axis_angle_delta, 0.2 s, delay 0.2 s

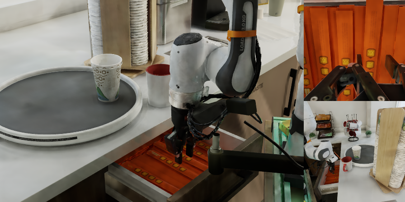R 323 21 -81, 0 0 -100, 52 86 0, 44. Camera 177 1014 613, 21 -86 -46, -97 -23 0

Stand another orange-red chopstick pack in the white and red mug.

position: 0.4 0.6 -2.8; rotation: 0.08 0.45 0.89 0.4
